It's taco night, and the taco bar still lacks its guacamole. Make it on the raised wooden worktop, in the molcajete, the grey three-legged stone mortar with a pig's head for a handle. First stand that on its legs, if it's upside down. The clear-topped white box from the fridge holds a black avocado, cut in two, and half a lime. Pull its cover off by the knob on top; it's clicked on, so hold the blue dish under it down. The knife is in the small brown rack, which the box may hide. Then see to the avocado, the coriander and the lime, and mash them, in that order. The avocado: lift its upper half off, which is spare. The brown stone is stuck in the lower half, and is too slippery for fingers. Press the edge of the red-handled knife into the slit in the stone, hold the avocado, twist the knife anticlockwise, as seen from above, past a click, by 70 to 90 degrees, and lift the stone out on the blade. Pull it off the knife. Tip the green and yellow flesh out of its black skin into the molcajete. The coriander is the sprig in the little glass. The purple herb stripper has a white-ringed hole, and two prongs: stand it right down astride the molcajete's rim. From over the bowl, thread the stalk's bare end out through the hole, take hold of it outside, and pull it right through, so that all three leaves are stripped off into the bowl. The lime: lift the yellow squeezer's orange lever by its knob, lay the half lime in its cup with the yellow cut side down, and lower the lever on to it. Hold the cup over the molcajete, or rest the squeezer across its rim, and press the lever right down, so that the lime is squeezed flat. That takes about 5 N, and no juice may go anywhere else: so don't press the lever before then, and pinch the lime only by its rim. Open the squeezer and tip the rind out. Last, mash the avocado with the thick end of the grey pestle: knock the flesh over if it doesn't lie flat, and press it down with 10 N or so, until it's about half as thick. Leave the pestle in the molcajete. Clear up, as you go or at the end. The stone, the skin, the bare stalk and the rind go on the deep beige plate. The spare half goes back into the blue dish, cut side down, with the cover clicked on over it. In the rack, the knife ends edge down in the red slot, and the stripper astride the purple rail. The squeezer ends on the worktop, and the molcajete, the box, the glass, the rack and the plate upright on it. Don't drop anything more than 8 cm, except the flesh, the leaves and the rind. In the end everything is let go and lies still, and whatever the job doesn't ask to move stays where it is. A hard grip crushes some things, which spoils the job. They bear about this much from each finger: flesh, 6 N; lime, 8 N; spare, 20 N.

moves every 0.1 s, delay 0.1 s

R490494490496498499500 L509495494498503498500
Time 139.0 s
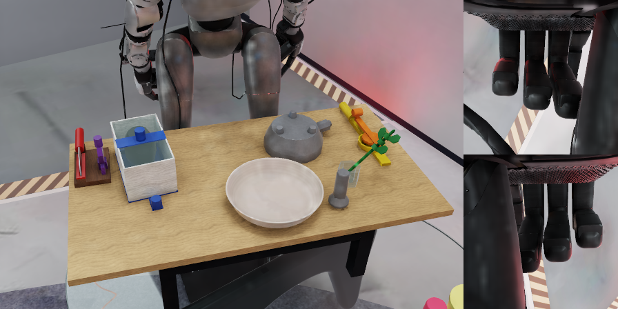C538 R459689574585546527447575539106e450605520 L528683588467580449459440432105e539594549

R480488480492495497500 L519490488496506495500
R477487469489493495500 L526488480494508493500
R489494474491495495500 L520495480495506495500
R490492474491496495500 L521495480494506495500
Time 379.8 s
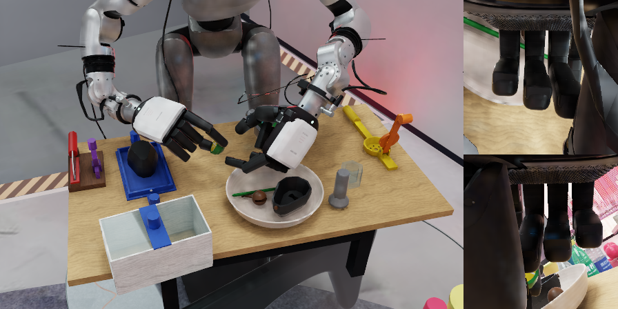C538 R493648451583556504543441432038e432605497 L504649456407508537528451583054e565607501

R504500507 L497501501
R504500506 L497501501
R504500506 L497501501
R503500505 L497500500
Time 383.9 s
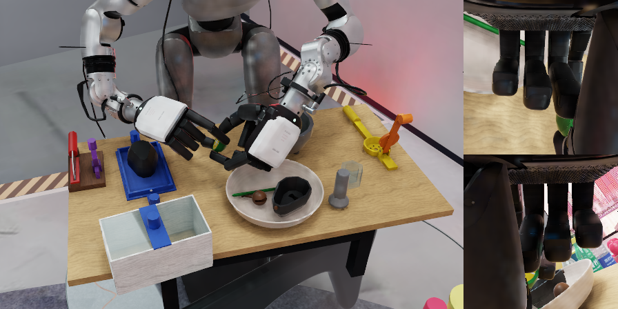C538 R494648453583555506544442431038e432605497 L496648455408509538529452583038e561610498

hold
hold
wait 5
R500500500500500500526
R500500500500500500526
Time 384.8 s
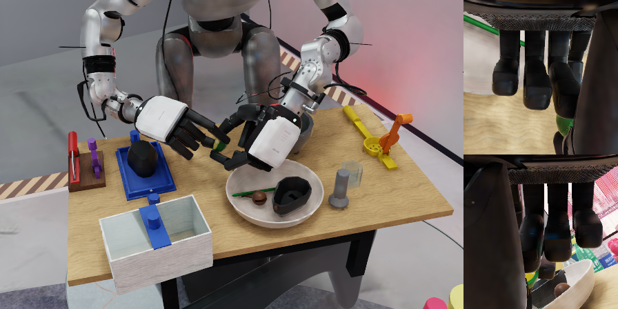C538 R494648453583555506544442431039e432605497 L496648455408510537528452583036e561610498

R500500500500500500512
R501499501500500500506
R501499501500500500505
R501499501500500500505
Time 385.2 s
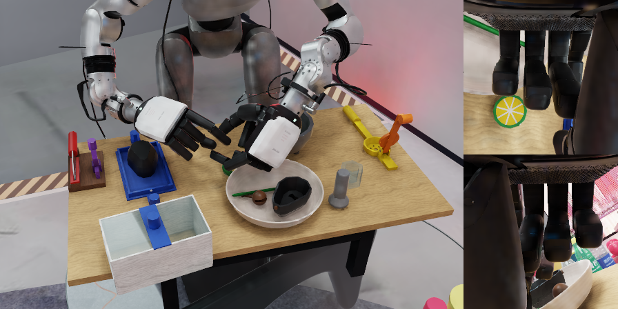C538 R494648453583556506544442432047e432605497 L496648455408510537528452583036e561609498

R500500500500500500505
R500500500500500500505
R500500500500500500505
R500500500500500500505
R500500500500500500505 L514498501
R500500500500500500505 L529496502
R500500500500500500505 L526495501
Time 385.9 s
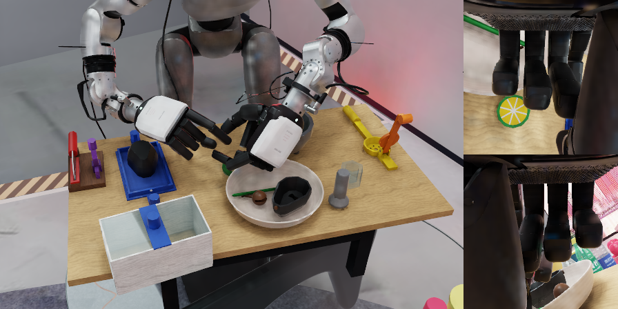C538 R494648453583556506544442432047e432605497 L499648455408511538528451583036e562609498

R500500500500500500505 L524486501499500502513
R500500500500500500505 L527481503500500502513
R500500500500500500505 L533479504500500501505
R500500500500500500505 L520483500
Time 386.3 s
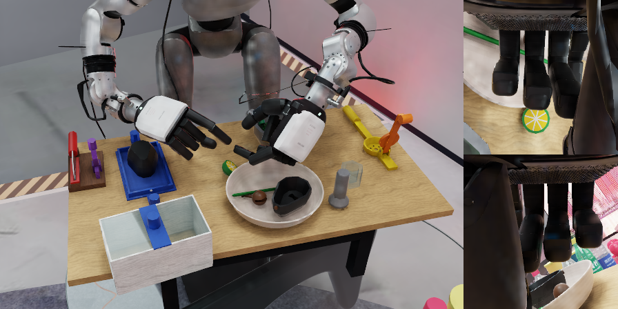C538 R494648453583556506544442432047e432605497 L509645457408511538528451582036e568604502

R500500500500500500505 L526475503499500502520
R500500500500500500505 L538466507500499501520
R500500500500500500505 L532472505499499501513
R500500500500500500505 L513481498498499502506
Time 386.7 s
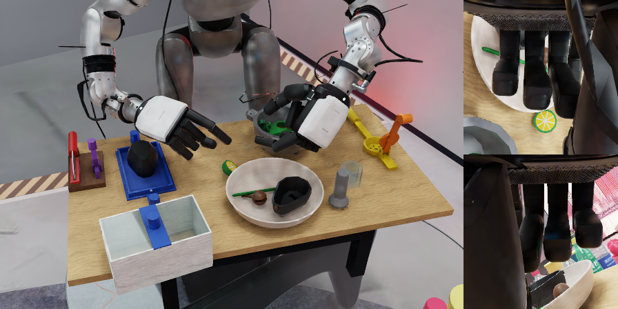C538 R494648453583556506544442432047e432605497 L520638459408511538528450582049e573599506

R500500500500500500505 L501491496498500503505
R500500500500500500505 L502496498500499501505
R500500500500500500505 L502497497500499501505
R500500500500500500505 L502498497500498500505
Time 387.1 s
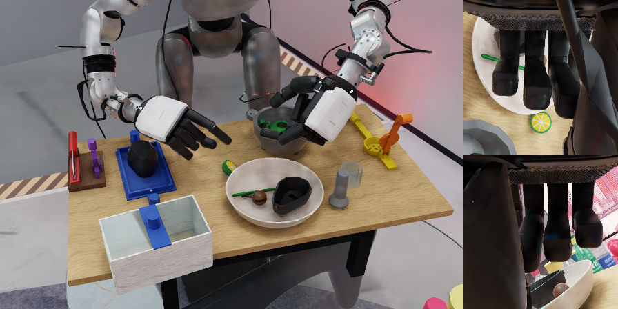C538 R494648453583556506544442432047e432605497 L521635459408510538529452583050e574597507

R500500500500500500505 L502499498500499500505
R500500500500500500505 L502500499500499500505
R500500500500500500505 L501500500500500500505
L501500500500500500505
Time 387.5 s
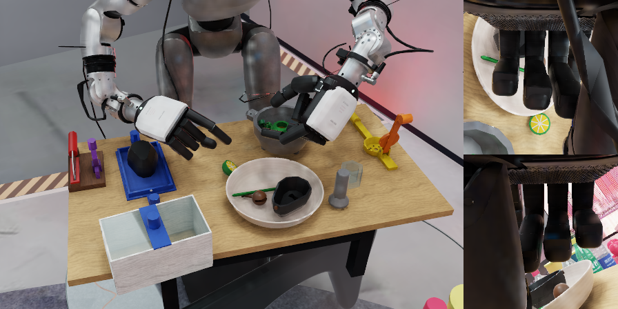C538 R494648453583556506544442432047e432605496 L522634459408509537529452583050e574597508

L500500500500500500505
L500500500500500500505
L500500500500500500505
R501496494502497501500 L506503499494499496505
R502492487504494501500 L512505498487499491505
R503489481506492502500 L516507496481499487505
R503488478506493502500 L518505492478499485505
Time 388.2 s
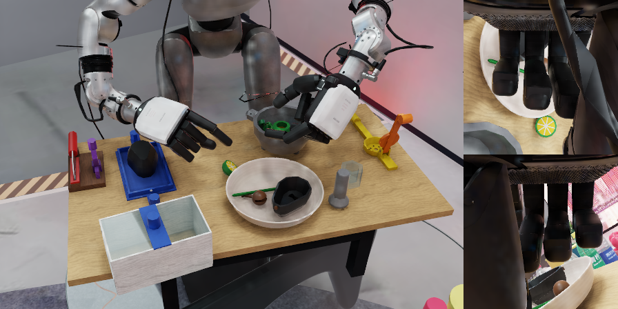C538 R494647450581557513550446432047e431604493 L525636460408519535524457587050e575595512

R503491479507496503500 L518505492478499485505
R504493481508497503500 L519505492479500484505
R504496485508501504500 L520505493479501483500
R503499487508504504500 L520506494480501483500
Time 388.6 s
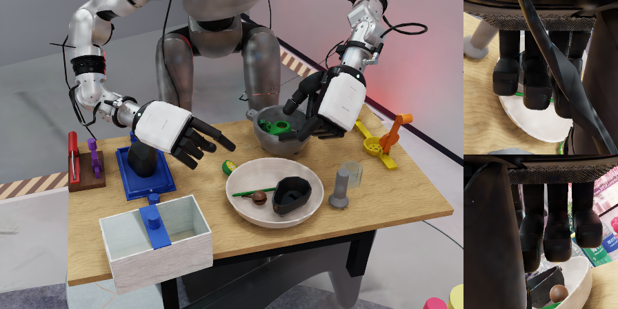C538 R495646445577560522556454431047e429602488 L530639459412538528518471594050e575593520

R503500491507507504500 L521506495480502482496
R503502493505508504500 L521506496481503482500
R502502496504509504500 L522506498482504481494
R502501496503510503500 L522507500483504481495
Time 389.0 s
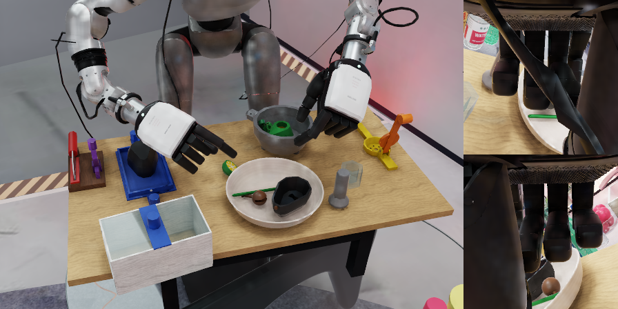C538 R496647444575562523553464423047e428600490 L537643460422560520515487598050e573590527

R502501497502510503500 L523508502484506481500
R502502499502510503500 L523508503485507480500
R501503500502510503500 L525510506486508480500
R501504502501509503500 L526512509488509480500
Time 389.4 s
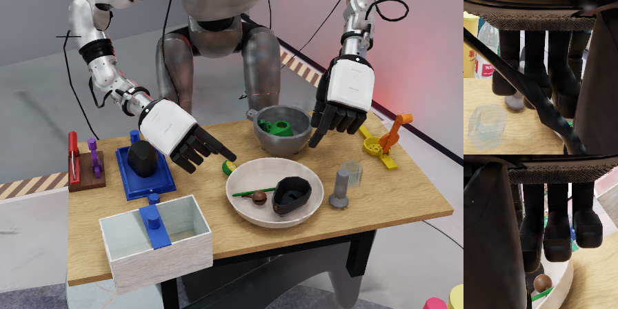C538 R496649445576563517544470415047e428599496 L545646462439578513520499598050e572586533

R501504503501509503500 L527512513489511480500
R502504505501509503500 L527512515491512481500
R502504507502510502500 L527512518492514482500
R503504507501509502500 L527513519494516482500
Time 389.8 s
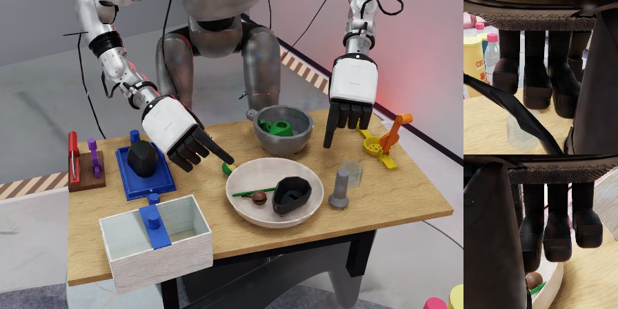C538 R496651446576565510533474409047e430599502 L554650466459591509532505595050e571582537

R503505508501509502500 L527513522495518484500
R503505509501509502500 L527514524497518485500
R503505510502509502500 L526514528498519487500
R503505510502509502500 L525514529499520488500
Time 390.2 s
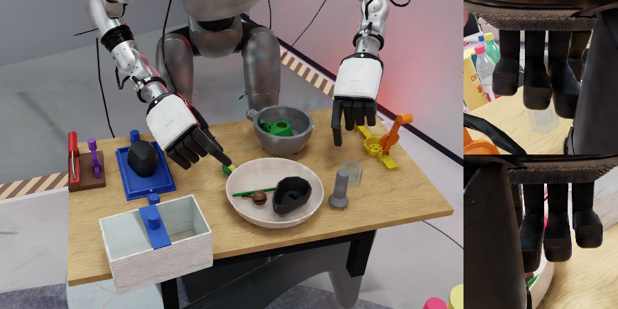C538 R495653449575566502522478405047e433599509 L563654472478597510552503585050e572578536

R504506510501509502500 L524514531500521490500
R504506511501509502500 L524515532501521492500
R504504509501505501500 L515512526502514495500
R505503509501504501500 L513511526503513497500
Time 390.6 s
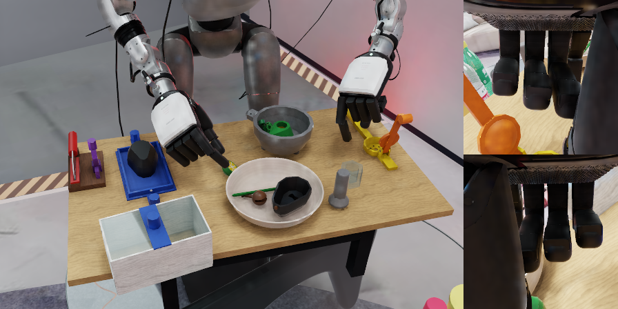C538 R495656451573568494510481402047e437600515 L572657480492599511571498570050e575576533

R506502508500503500500 L511510525503512498500
R505503509501504500500 L514511527504513497500
R506502508 L509509523503508498500
R504503508501502501500 L507508521503507499500
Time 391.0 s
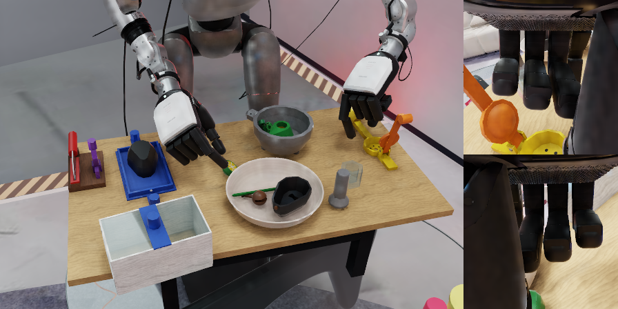C538 R495657453573568490504482402047e440600517 L576659484497599512581495559050e576577530

R505502507500502501500 L506507518503507499500
R505502507500502500500 L507507519503507499500
R505502507500501500500 L507507519504506499500
R505502507501501500500 L507507518503506499500
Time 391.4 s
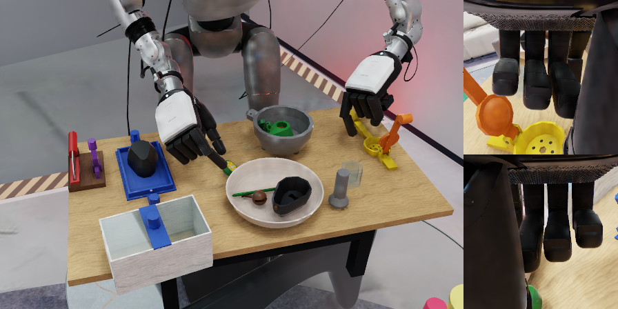C538 R495658454571569488500483402047e441600519 L578660487498599512585495552050e577578528

R505501507 L506507518504506499500
R505501507501501500500 L506506519504506499500
R505500506 L505506518504504499500
R505500505 L504505515503502499500
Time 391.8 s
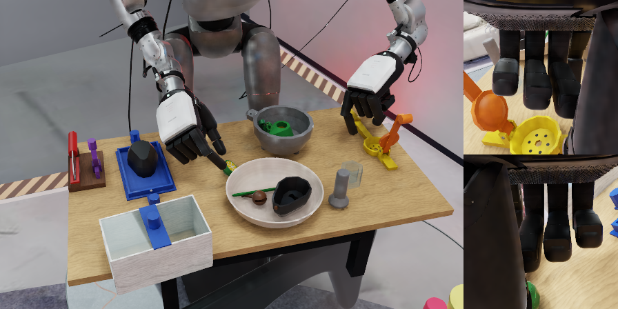C538 R495659454571569487498484401048e442600520 L579661489500599512588494546049e577579527

R505499505 L502504512
R505499505 L501503511
R504499503 L500503510
R503499501 L500503509
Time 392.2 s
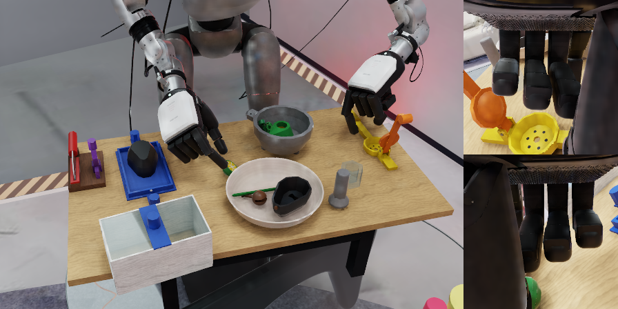C538 R495659455571569487498484401048e443600520 L580661490501599513589494545049e577579526

L500503508
L500502506
L500501504
hold
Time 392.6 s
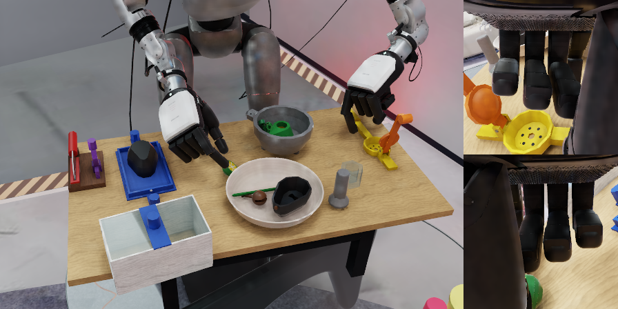C538 R496659456571569488499484401048e443600520 L580662491501599514589493545049e577579527

hold
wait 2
R502505500499501500500 L500504500
R505510499498502500500 L501508499
R504510501 L501507500
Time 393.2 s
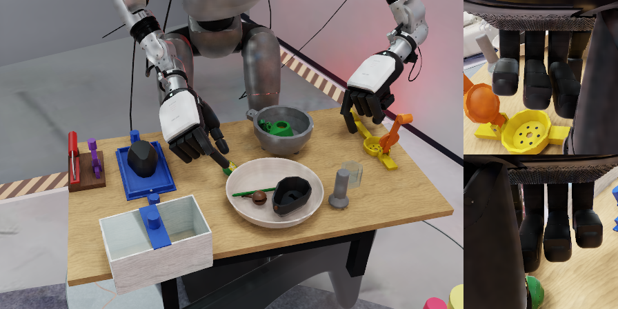C538 R497659455571569485497482402048e444601520 L580663491501599514589493545049e577580527

R504511503499501500500 L501507502
R504510503 L500507501
R505511502499501500500 L500508500e502504492
R503508503 L501505501e503500492
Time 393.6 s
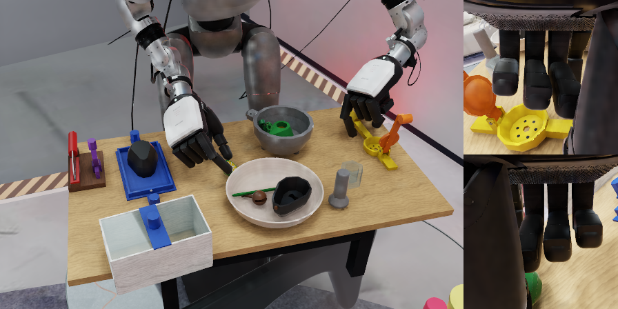C538 R498662455571568483495480402048e446603519 L580665492501599514589493545049e577583526

R503509503500501500500 L501504501
R503511504 L501504499
R504513504501500500500 L501505499
R504514506 L501505499
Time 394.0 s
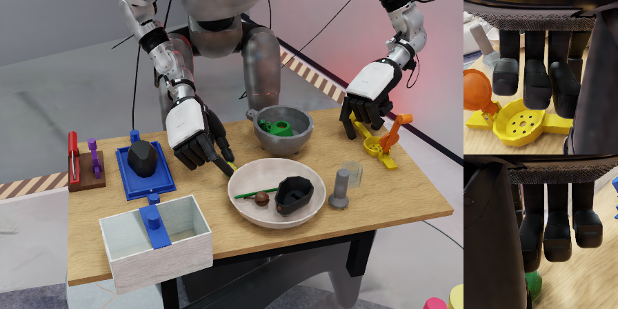C538 R499663453571567478492477403048e448605519 L580667492500599515589493545049e577583524

R503513507503499501485 L500504500500500500460
R502513509504499502485 L501504501501500499460
R501512509504499502495 L503502501501500498484
R501512510505498502500 L502502501501500499493
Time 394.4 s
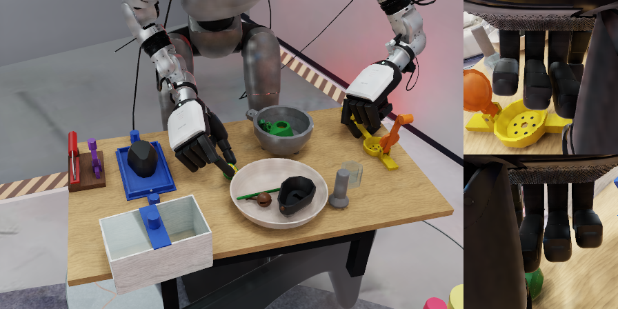C538 R499664453571566477491476403043e449607518 L580667491499599513589495545015e577585523

R501509508504498502500 L502502501501500499493
R500503503 L503502502501500499493
R500501502 L502502502
L502501501
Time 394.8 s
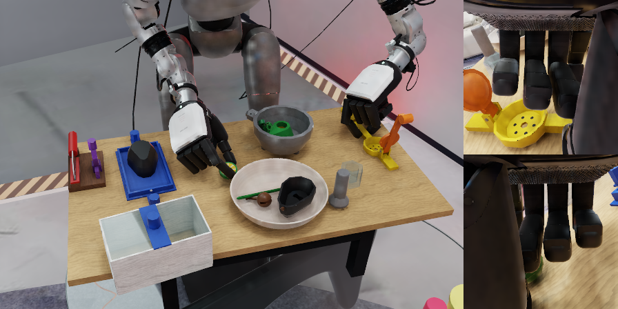C538 R500666455571568480493479403043e449607518 L580667491499599513589495545016e577585523

L502501501
hold
hold
hold
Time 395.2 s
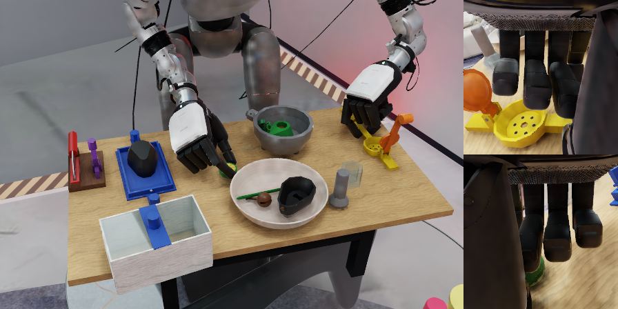C538 R500666455571568480493479403043e449606518 L580667491499599513589495545016e577585523

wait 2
R500500500500500500519 L501501500500500499540
R500500500500500500519 L501500500500500499540
R500500500500500500508 L500500500500500500526
R500500500500500500505 L497500498500500501520
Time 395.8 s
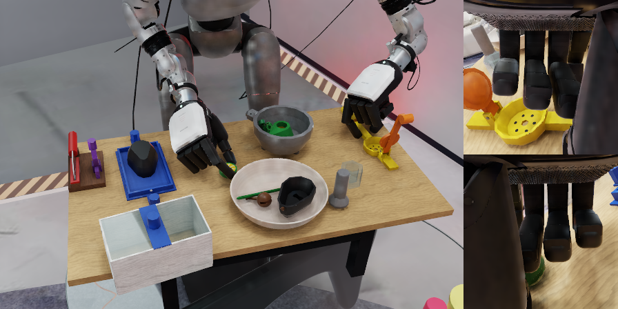C538 R500666455571568480493479403047e449606518 L580667491500599514589494544025e577585523

R500500500500500500505 L497501499500500501517
R500500500500500500505 L496501499500500501517
R500500500500500500505 L496501499500500501516
R498494501500500500505 L495487498499499501516
R496487501500500500505 L495474498499498502516
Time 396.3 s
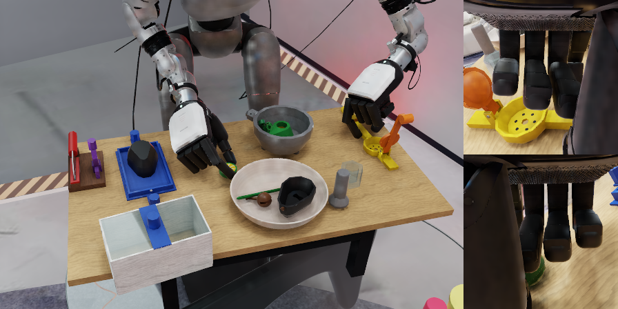C538 R500666455571568481493479402047e449606519 L581667492501599515589492544031e577584524

R495480500499500500505 L490474487493491504512
R496477497498500499505 L484477470484486508506
R495479499497496501505 L483483464480482509505
R496482501496492504505 L485485469482482509505
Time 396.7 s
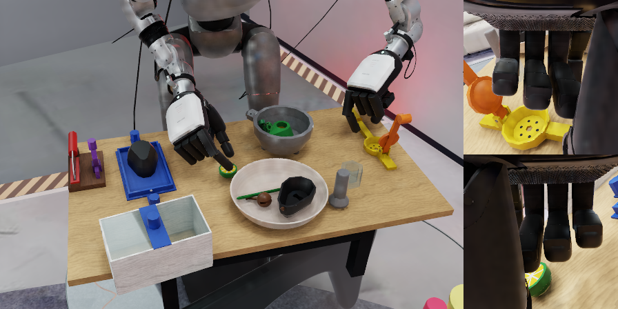C538 R498660457571568482494480402047e446602521 L580662491498600509582497557040e576579529

R497487503495488506505 L485485470482482510505
R498490502494486507500 L485484471482482510505
R497493502494485507500 L485484472483482511505
R497493502495486507500 L484483473483483511505
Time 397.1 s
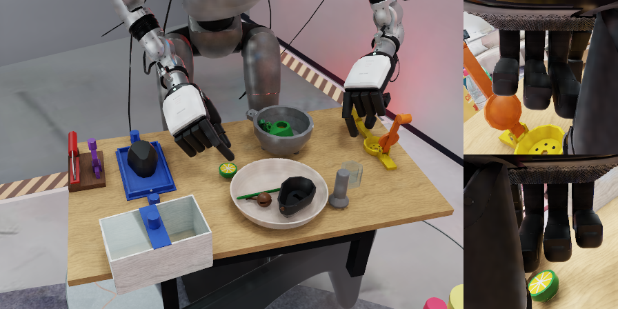C538 R498657459568573490512476404047e441598520 L575660484489599491567514573040e572582534

R497494502495486507500 L484482472483484512507
R497495501494486507500 L484482472483484513507
R497496499494486507500 L483481472483485515512
R497496499494486507500 L481480473484486517511
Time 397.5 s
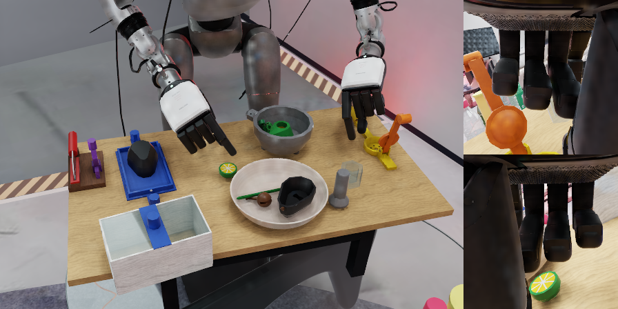C538 R497656461563577498529474408047e436596517 L571658478481595475551531580043e568586538

R497496498494486508500 L479479474485489519512
R498496498494486508500 L478477474485490520509
R498496498494486508500 L476476475488492522507
R498496498494486507500 L474475476489493524506
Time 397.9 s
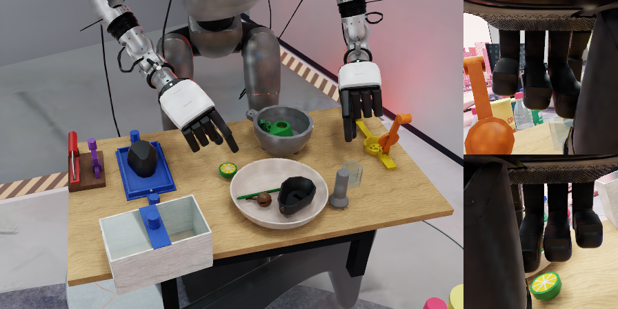C538 R497655462556583504547472416047e432594513 L565655471469586461531548582052e564591539

R498497497494486507500 L474474477493497525505
R498497496494486507500 L474474479496499526505
R499497494494486508500 L474474482500502526505
R499496493493486508500 L475474483502503525505
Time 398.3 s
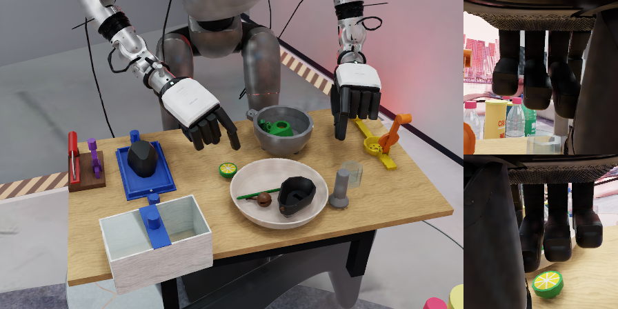C538 R497655463547588510564474428047e429593508 L558651466450575458514555582052e564592538

R500496492493487507500 L477474486505504523505
R500497493493486507500 L479474488507505522505
R500497492493486507500 L481474489508505521505
R500497491493486508500 L482475489509505521505
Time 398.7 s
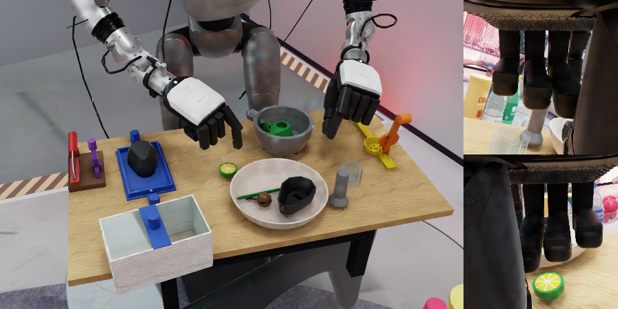C538 R497655463536592512578477442047e426592502 L551648464431566470506546588052e568588536

R500497490494487508500 L483476490510505520505
R500497489494487507500 L483476491511505519505
R500497489494487507500 L484476491512505517505
R501497489493487507500 L484476491513505517505
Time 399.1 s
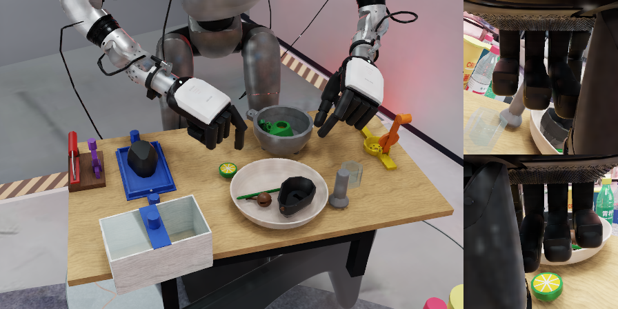C538 R497656462524596512589483458048e424592496 L547645464418556488506529595052e574582531

R501497488493487507500 L485477491513504516505
R502497487493487507500 L485478491514504516505
R501498487494486508500 L485479492514504515505
R502498487494487508500 L485480492515504514505
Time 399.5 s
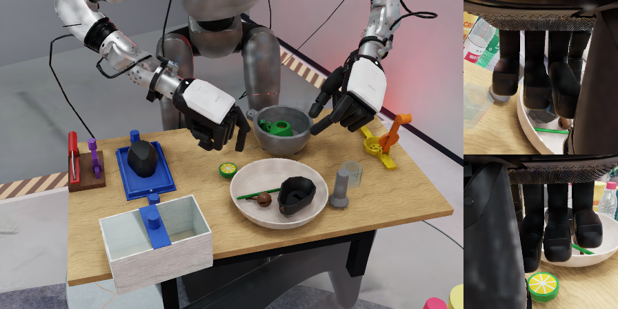C538 R497657461513599510596490475048e424592488 L543641465411545506511508599052e578576524

R502499489495487508500 L486481493516503513505
R502499489496488507500 L486483493516503513505
R502499491497492504500 L490486493510501509505
R501500491498493504500 L491488494509501508505
